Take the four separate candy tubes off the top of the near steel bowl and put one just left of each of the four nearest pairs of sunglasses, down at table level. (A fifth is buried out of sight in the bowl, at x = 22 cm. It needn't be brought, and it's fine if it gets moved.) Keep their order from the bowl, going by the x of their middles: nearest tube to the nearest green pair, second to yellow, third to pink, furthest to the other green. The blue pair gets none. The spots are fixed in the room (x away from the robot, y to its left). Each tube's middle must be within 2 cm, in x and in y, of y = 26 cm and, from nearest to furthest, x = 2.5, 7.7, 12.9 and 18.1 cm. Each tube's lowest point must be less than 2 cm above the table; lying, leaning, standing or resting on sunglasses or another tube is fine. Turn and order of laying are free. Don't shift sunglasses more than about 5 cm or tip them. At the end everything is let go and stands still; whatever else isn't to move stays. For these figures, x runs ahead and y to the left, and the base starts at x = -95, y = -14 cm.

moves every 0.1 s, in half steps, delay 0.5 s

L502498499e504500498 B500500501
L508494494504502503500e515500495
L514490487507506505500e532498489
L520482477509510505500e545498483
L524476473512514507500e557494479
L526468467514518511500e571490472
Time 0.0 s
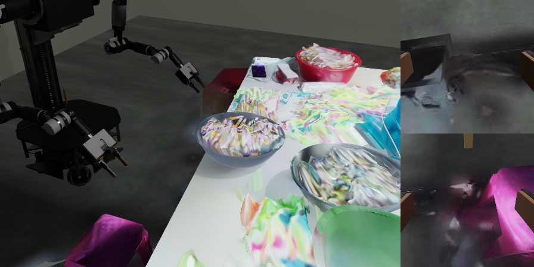C532 R419750580567567468456502410074e291712636 L503762797566569470458500409074e381714861 E500537

L526456463514520511500e579486470
L523448460517524512500e587480469
L520440459520530513500e592474466
L516428459520534513500e596466464
L508418463520538513500e598458463
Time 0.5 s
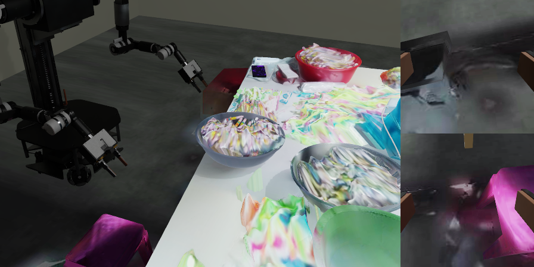C532 R419750580567567468456502410074e291712636 L507758792557577471448506415074e393712856 E500537

L502410468521542512500e598452463
L497402475521546512500e597444466
L492394484521548512500e595438467
L487390495521548512500e589434468
L484390503520548510500e582430471
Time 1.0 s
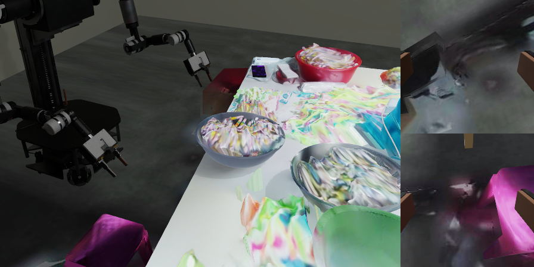C532 R419750580567567468456502410074e291712636 L510743783537589473425511435074e417705848 E500537

L483390511520546510500e574430475
L483394520520544508500e566430477
L485398523519540506500e557434481
L484408526517536507500e550438484
L487420524514530506500e539446488
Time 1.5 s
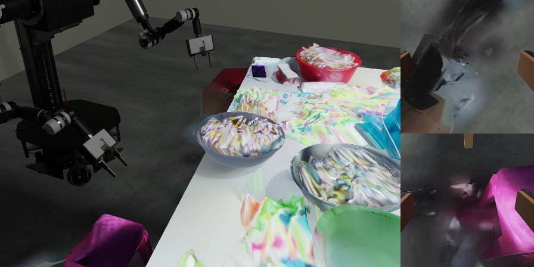C532 R419750580567567468456502410074e291711636 L505716780514597481403510478074e440689839 E500537

L491434522511524504500e530456492
L493452517508518503500e522468494
L495472509504510500500e512482497
L499488503e504494498
hold
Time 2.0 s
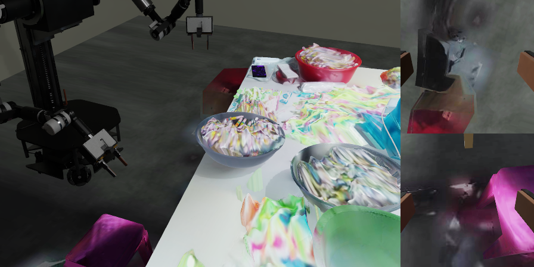C532 R419750580567567468456502410074e291711636 L500692787501600496401502515074e454674835 E500537

hold
hold
hold
B505499496
B509498492
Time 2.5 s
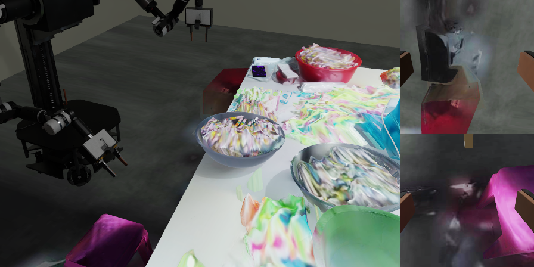C532 R419750580567567468456502410074e291711636 L499685790500600500403500524074e458668833 E500537

B514496488
B518495487
B519494485
B520494485
B520494484
B520494484
B520494484
B520494484
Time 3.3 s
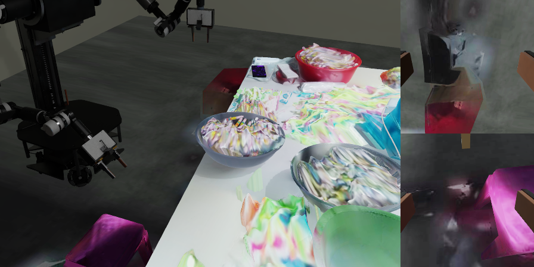C532 R418750576566567467454502411074e292711634 L502685784500600500403500526074e462668829 E500537

B520494484
B519493484
B519493484
B519493484
B520494484
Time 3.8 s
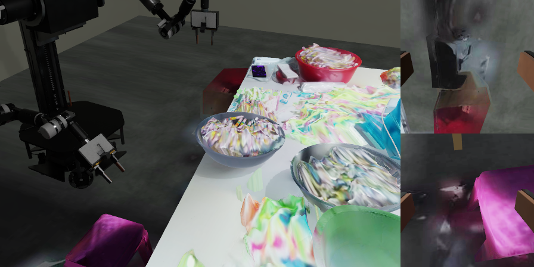C532 R416750568565567465451502413074e292711631 L507685773500600500404500529074e469668819 E500537

B520494484
B520494484
B520494485
B520494485
B520494484
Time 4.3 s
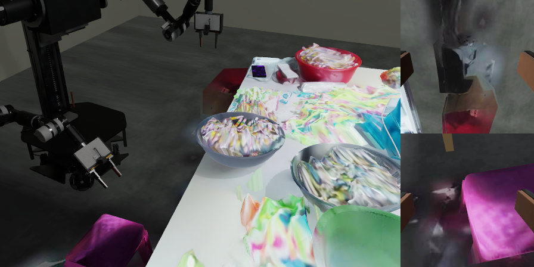C532 R414750560564567463448502415074e292711627 L512685762500600500405500532074e475668809 E500537

B520494484
B520494484
B520494484
B520494484
B520494484
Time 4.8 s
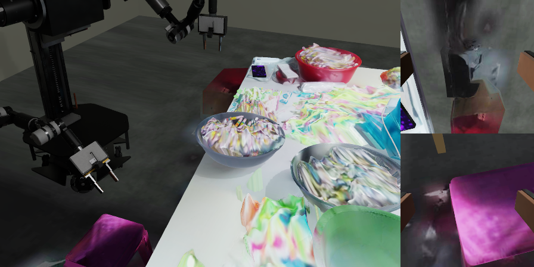C532 R412750553562567460445502416074e292711624 L517685751500600500407500536074e481668800 E500537

B519494485
B519494485
B519494484
B520494484
B520494484
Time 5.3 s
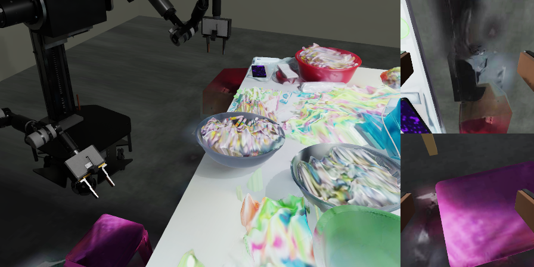C532 R409750545561567458442502418074e292711621 L521685739500600500408500539074e487668789 E500537

B520494484
B520494484
B520494484
B520494484
B520494484
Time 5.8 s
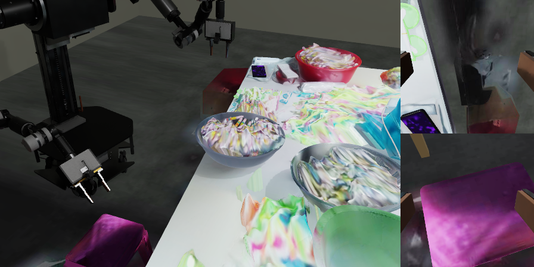C532 R406750538559567456439502420074e291711617 L525685728500600500409500542074e493668779 E500537

B520494484
B520494484
B520494484
B520494485
B520494485
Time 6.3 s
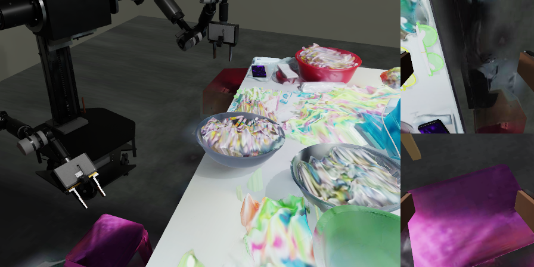C532 R403750530558567454437502423074e291711614 L528685716500600500411500545074e498668768 E500537

B520494484
B520494484
B520494484
B520494484
B520494484
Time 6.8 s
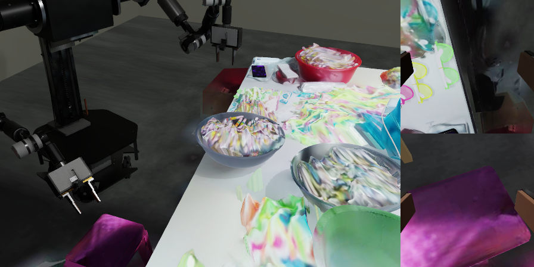C532 R399750523556567452434502425074e290711610 L531685705500600500412500548074e503668758 E500537

B520494484
B520494484
B520494484
B520494484
B520494485
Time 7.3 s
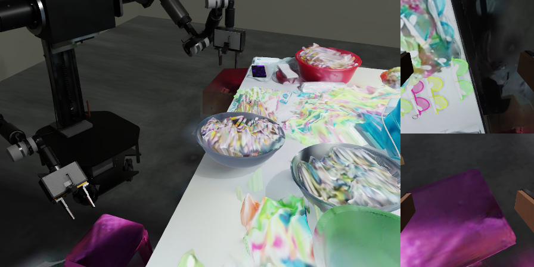C532 R395750516554567450431502427074e290711607 L533685693500600500414500551074e507668747 E500537

B520494485
B520494484
B520494484
B520494484
B520494484
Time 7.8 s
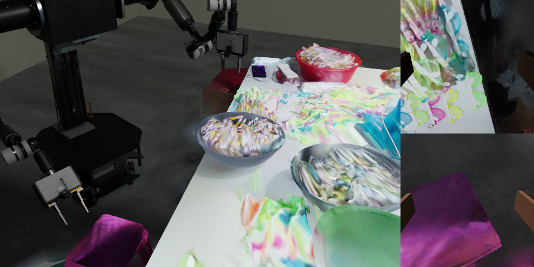C532 R391750509553567448429502430074e289711604 L535685681500600500416500554074e511668736 E500537

B520494484
B520494484
B520494484
B520494484
B520494485
